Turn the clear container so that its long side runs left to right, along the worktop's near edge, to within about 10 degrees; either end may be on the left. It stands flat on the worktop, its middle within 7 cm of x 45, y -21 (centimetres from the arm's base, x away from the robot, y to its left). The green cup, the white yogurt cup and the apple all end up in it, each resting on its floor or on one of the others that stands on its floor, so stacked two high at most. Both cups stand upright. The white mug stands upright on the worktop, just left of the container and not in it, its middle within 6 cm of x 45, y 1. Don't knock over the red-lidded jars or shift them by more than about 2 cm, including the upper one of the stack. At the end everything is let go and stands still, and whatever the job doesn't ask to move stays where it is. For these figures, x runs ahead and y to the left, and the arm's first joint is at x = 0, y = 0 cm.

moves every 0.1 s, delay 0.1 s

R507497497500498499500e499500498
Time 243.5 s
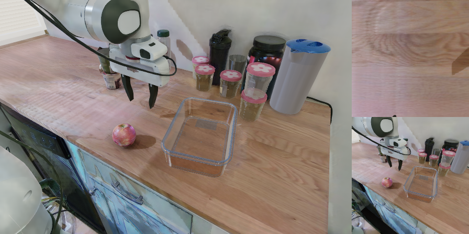C538 R468597392498600502585503448080e420482294

R523490487499494497500e497500494
R544480473498490495500e495500488
R555473461497487495500e492501484
R553473458497487495500e491501485
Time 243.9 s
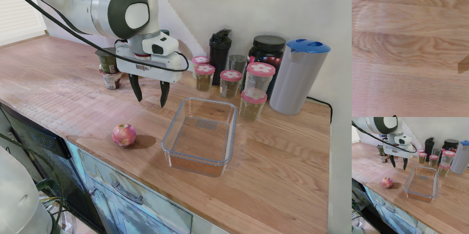C538 R480592385503600501591498458080e419482291

R542478462496489495500e491501488
R526486474497493497500e494501492
R509495490e498500497
hold
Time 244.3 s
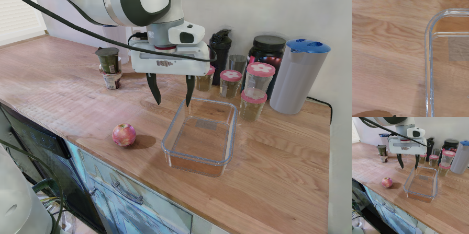C538 R495584371508600497595491470080e416482286

hold
hold
hold
R501511500500500500460
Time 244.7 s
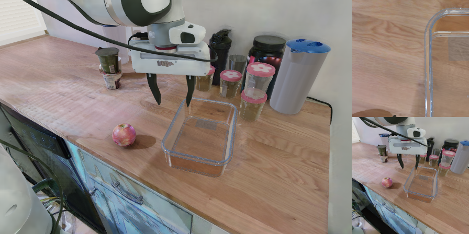C538 R495584371508600497595491471080e416482287

R503522500500500500460
R504530499500500500468
R504528499500499499487
R502523499
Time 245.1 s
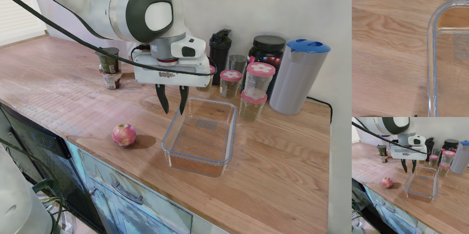C538 R496593371508600497595492471037e419482290

R501523500
R501523500
R502521500
R501513499
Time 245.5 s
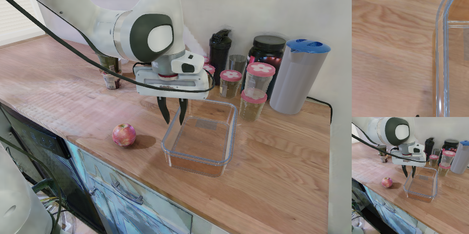C538 R496603371508600497596491472035e422482294

R501510499
R501509499
R501510500
R502505500500501500465
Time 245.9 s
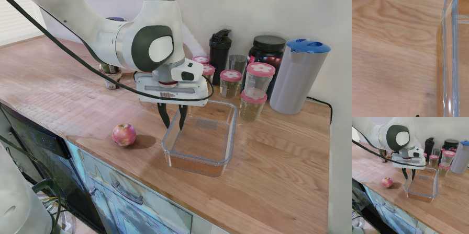C538 R496607371508600497596491472035e424482296

R501500500500501500465
R501499499500500500480
R500499499500500500492
R500499499500500500492
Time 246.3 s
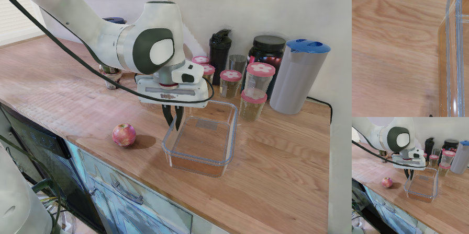C538 R496608371508600497595491471009e425482296

R500499499500500500492
R500491499
R500483499
R501486500
R500495501
R500503502
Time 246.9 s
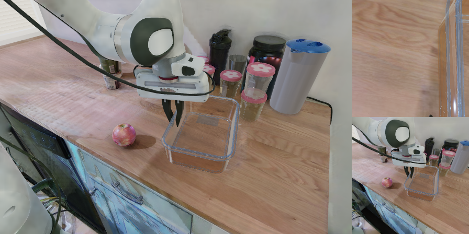C538 R496604371509600497595491471009e422482294

R500501502
R500499502
hold
hold
hold
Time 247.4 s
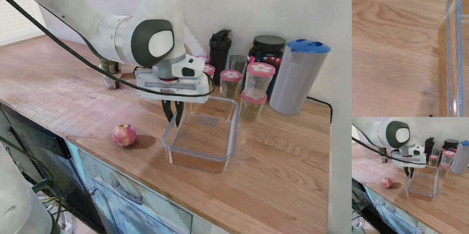C538 R496604371508600497595491471009e423482294

hold
R500500496500494500492
R499500491500489500492
R499500485500486500492
R499500484500483500492
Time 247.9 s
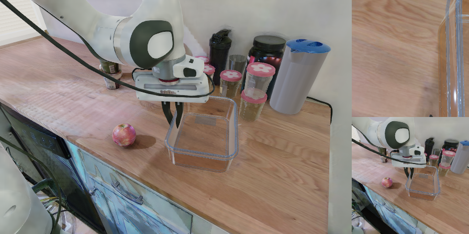C538 R496604369508600498598491482009e422482293

R501500484501482500492
R502500484501483500492
R503500483500483500492
R503500484500482499492
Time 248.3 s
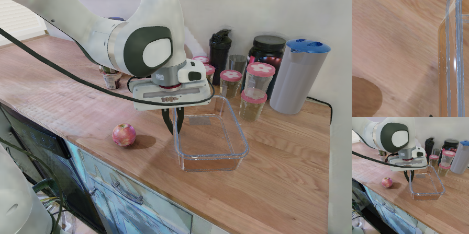C538 R497604362508600501599492508009e419482287

R504500485500482499492
R505501484500483500492
R506500485500483500492
R507500486500482500492
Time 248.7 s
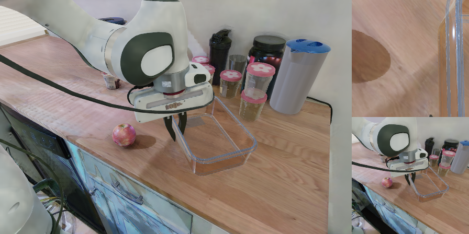C538 R498604356508600503594492534009e418483282

R507500486500482500492
R508500486500483500492
R510500486500483500492
R510499487501483500492
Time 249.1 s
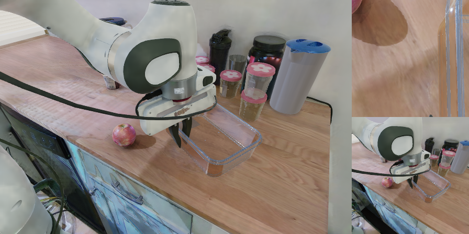C538 R502604350507600505581492558009e419483279

R511501488500483500492
R512501488500482500492
R511506490500484500492
R511510491500486500492
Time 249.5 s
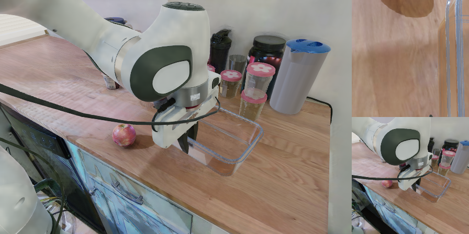C538 R506605345505600507564491577009e420484277

R509510495500489500492
R507508497500492500492
R504502499500497500526
R501501500500500500526
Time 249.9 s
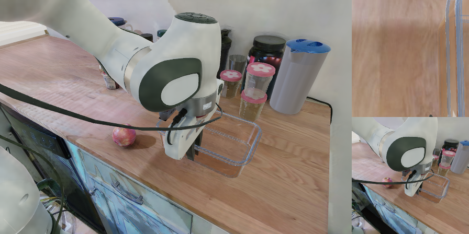C538 R509608343504600507552492585012e424483278

R500501500500500500519
R499501500
hold
hold
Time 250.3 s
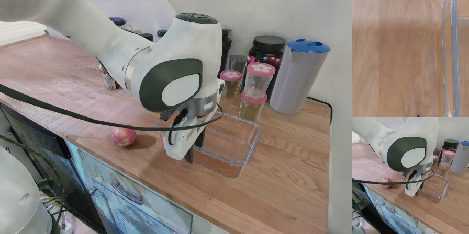C538 R509608343504600508552491585034e423483277

hold
R500486500
R499472501
R497456503500500500540
R495453505499500500540
R493455509499500500532
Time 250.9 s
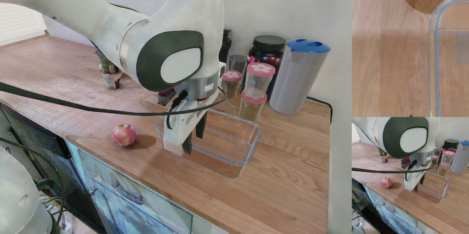C538 R508595344504600509552490585057e419485271

R492456511499500500513
R494475507
R498493501
R501505498
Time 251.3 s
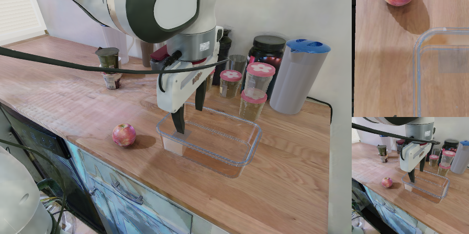C538 R506581348504600508551491585079e414487267

R501502500
hold
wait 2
R499499504500501500500e501499502
R495497518502502501500e503498505
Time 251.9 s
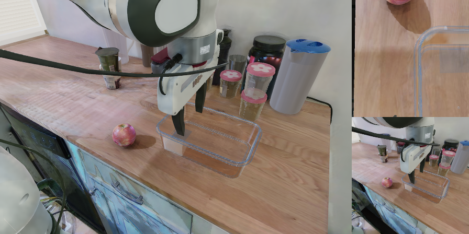C538 R506582348504600508552491585079e415486268

R487495537506504503500e507496510
R480494556509505505500e510495515
R473493567511506506500e511494519
R466491576512507508500e512494523
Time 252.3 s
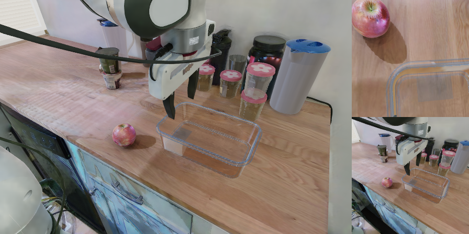C538 R499579365500598518557485581079e417485271

R457489580512508511500e511494525
R450489582512509513500e511494527
R444489580511509514500e509495527
R440490574510509515500e507497526
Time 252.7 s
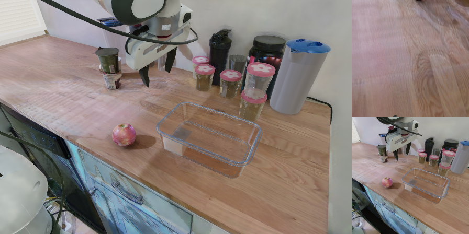C538 R479574398487593535569483570079e421483281

R438491566509509515500e505498525
R440492558507509515500e503498523
R444495547505508514500e501499521
R454496537503507512500e501500518
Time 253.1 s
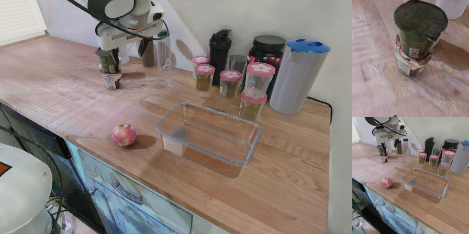C538 R453571424473584548580492559079e423482290

R467497525502505509500e500500513
R481498515501503505500e500500507
R494500506501502502500e500500503
hold
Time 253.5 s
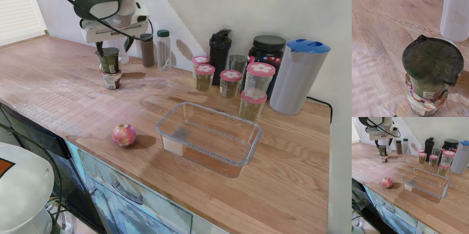C538 R440569433467579551584500554079e423482295

hold
hold
hold
R496510508
R492520515
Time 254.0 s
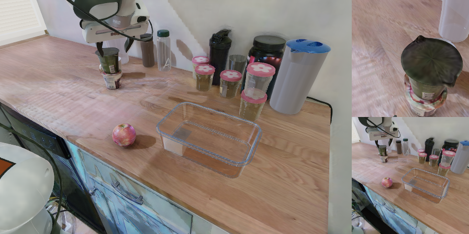C538 R440570434467579552584500554079e423482296

R489527521
R490525522
R491521520
R491522520
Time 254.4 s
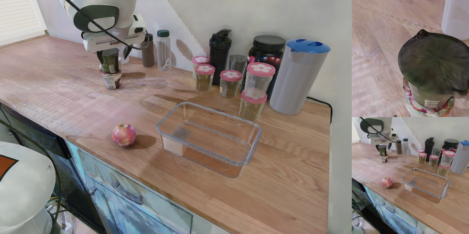C538 R436580441467579552584500554079e424483306

R490522520
R489520521
R490514518
R492511516
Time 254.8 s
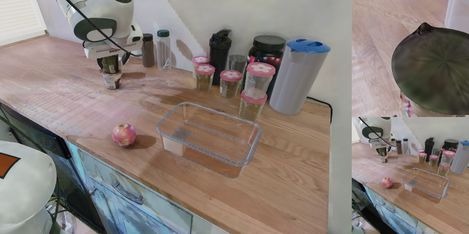C538 R431589449467579552584500554079e425485316

R493509514
R492509514
R492508514
R492507514
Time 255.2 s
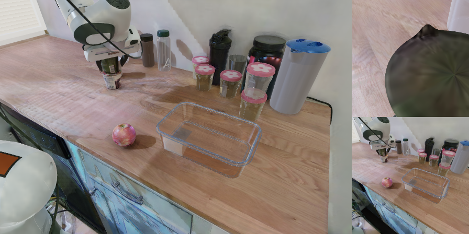C538 R428593454467579552584500554079e425487323

R497504508500500501495
R499502503500500501495
R501499500500500500490
R500499500500500500490
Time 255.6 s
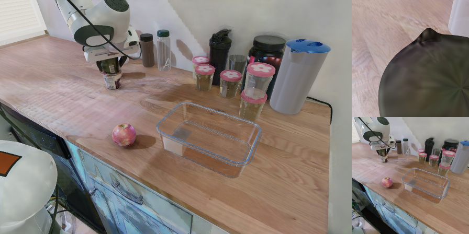C538 R427595457467579552584500554074e425488326

R500500500500500500490
R500500500500500500495
R500500500500500500495
R500491500500500500495
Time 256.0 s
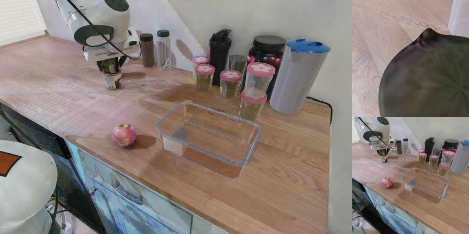C538 R427594457467579552584500554072e425488325

R500482500500500500505
R500473499
R501472499
R501485499
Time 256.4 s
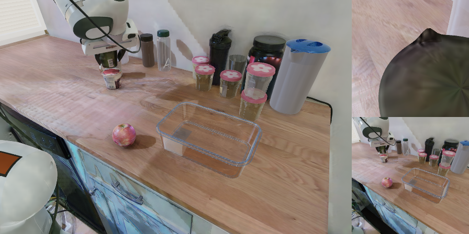C538 R426586457467579552584500554072e425487322

R500497500
R500504500
hold
hold
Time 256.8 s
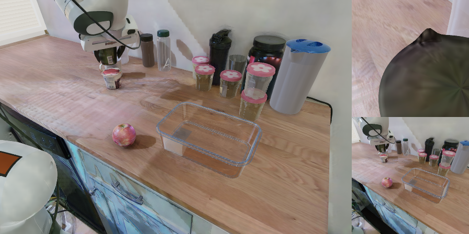C538 R427584457467579552584500554072e425486320

hold
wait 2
R511500497500502500500e501499498
R542500489500508500500e505498492
R581500475500516500500e509496484
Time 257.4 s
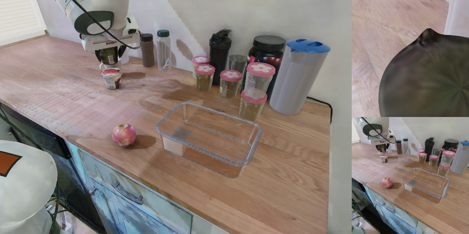C538 R430584456469579553586500551072e426486319

R613499456500522500500e510494475
R626499436500527500500e508493469
R629500416500530499500e503493465
R622501398500532500500e497494464
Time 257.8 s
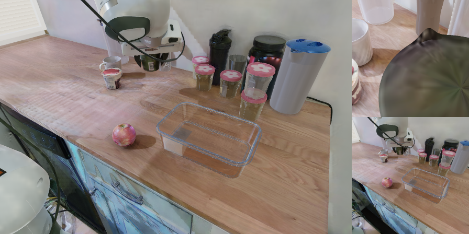C538 R480584435490579561599500517072e429484310

R608502386500532500500e490495466
R589503382500530500500e485497470
R565504388500528500500e483498476
R544503403500523500500e482499481
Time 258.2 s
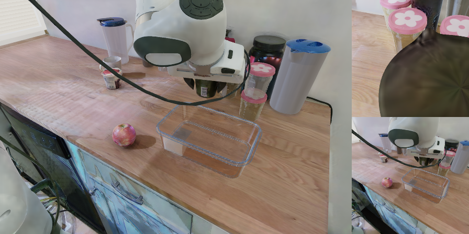C538 R524585387519579558595500470072e426482296

R527502426500517500500e485500487
R513502458500510500500e491500494
R504501486500504500500e497500499
hold
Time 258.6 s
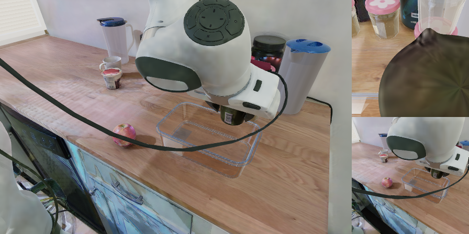C538 R535586360531579553586500450072e421482291

R500499502
hold
hold
R500512500
R500525500
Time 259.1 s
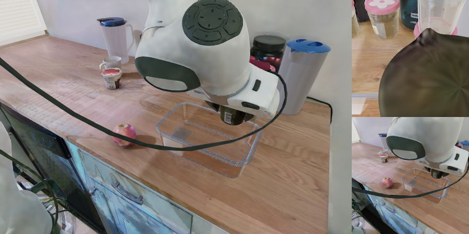C538 R535586360531579553586500449072e421482292

R500534500
R502531501
R502527502
R502529501
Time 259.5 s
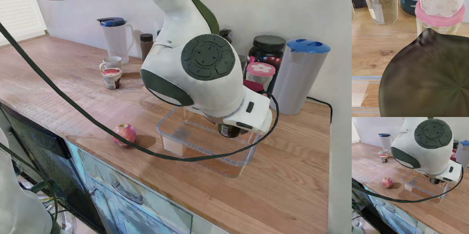C538 R534599360531579553586500449072e429482296

R502527500
R502521501
R501515501
R500513501
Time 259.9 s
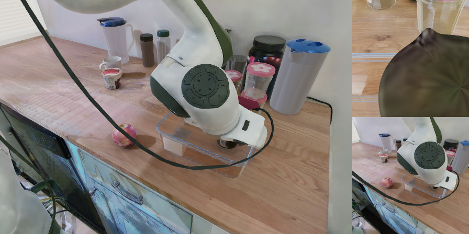C538 R535609360531579553586500449072e436484302

R501507500500499500514
R502501500501499500508
R501499500500500500506
hold
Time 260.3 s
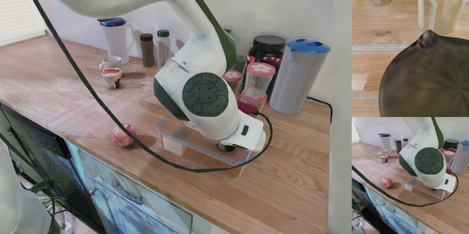C538 R535611360531579553586500449079e438484303

hold
hold
R493495489
R487489478
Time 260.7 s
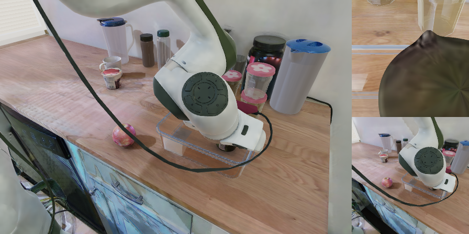C538 R535611360531579553586500449079e437484302

R483480472
R484476475
R487469482
R489462485
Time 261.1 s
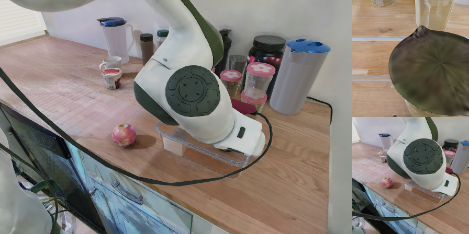C538 R529603350532579553586500449079e425482292

R494452492
R497450497
R500471501
R500493500
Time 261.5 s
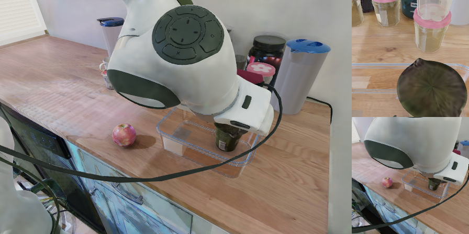C538 R527584348532579553586500449079e409483284

R500507499
hold
R501498501
hold
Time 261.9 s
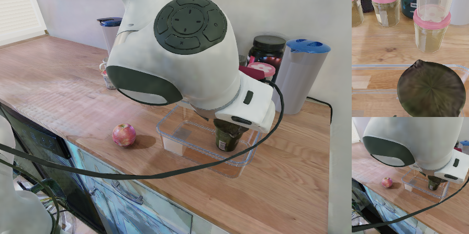C538 R527584347531579552586500449079e408483285

hold
hold
R498500508500498500500e503500500
R493500530500493500500e510498501
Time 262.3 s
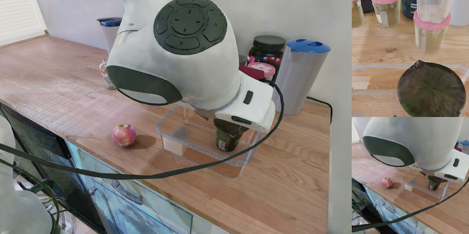C538 R527584348531579553586500450079e408483285

R483501561500486500500e520497505
R471503588499480500500e528496512
R454505604499477499500e531496519
R434506613500474499500e529498525
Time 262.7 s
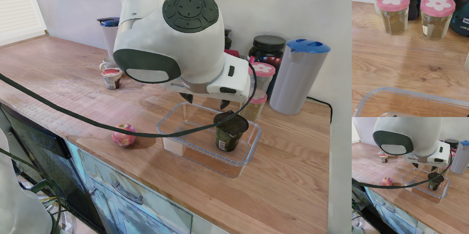C538 R516584376517579558596499472079e415482288

R413508613500472500500e525499531
R398510606500472501500e520501536
R389510591501473500500e512503538
R387511573501475500500e505504535
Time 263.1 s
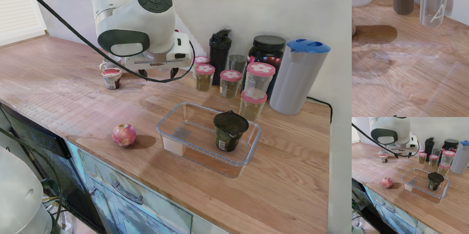C538 R475588422491579560599499515079e424482300

R397509552500479501500e499504530
R420507534500485501500e498504523
R454504518500492501500e498503513
R486502506e500501505
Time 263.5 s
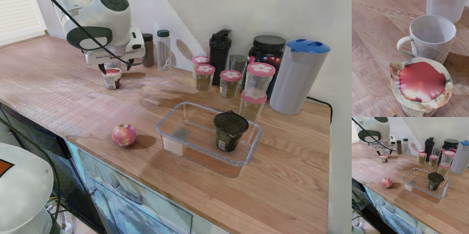C538 R435591442474579555590500543079e424484311

R502501500
R503500499
hold
hold
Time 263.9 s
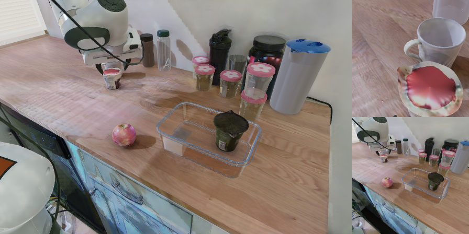C538 R433592442473579555590500544079e424484312

hold
hold
R499514503
R496528507
R494537512
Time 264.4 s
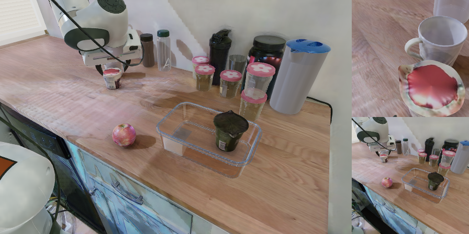C538 R433595442473579555590501544079e424484314

R493533516
R493521516
R493516514
R493512515
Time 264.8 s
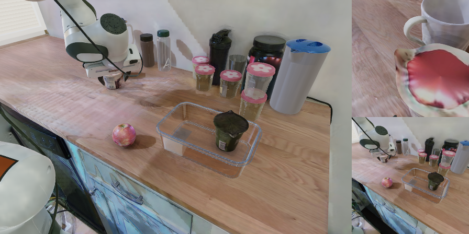C538 R430607448473579555590501544079e426489326

R493512516
R493510517
R493509516
R496504510501500500495
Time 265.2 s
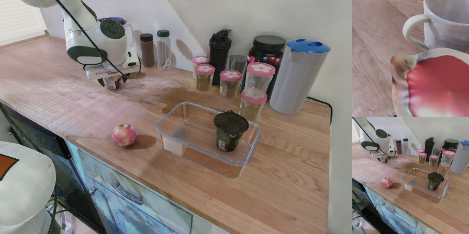C538 R427612453473579555590500544079e426492333

R499502504501500500495
R500500500500500500490
R500500500500500500490
R499500500500500500490
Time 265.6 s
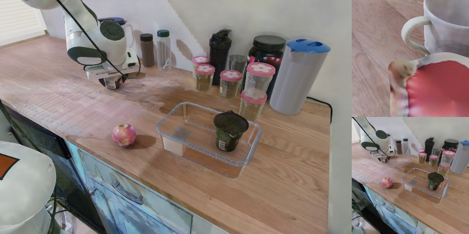C538 R427612455473579555590500544072e426493335

R499500500500500500490
R499500500500500500495
R500500500500500500495
R500485500500500500495
